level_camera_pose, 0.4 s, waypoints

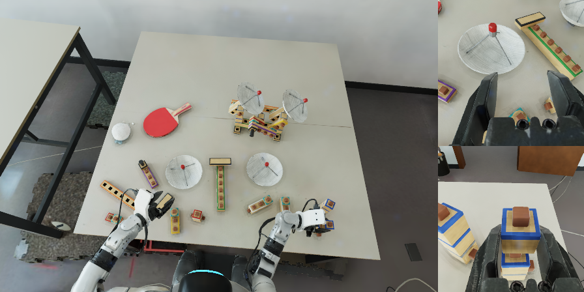R 408 949 178, 96 27 -7, -7 0 -100, 31. L -178 887 265, 54 40 74, 84 -18 -51, 51. Camera 1050, 1 88 47, 100 -1 0
R602737295596527493493500400031 L455722316554540574584482449051

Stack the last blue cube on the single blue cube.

R601737295596526495495499400000 L455722316554540574584481449051
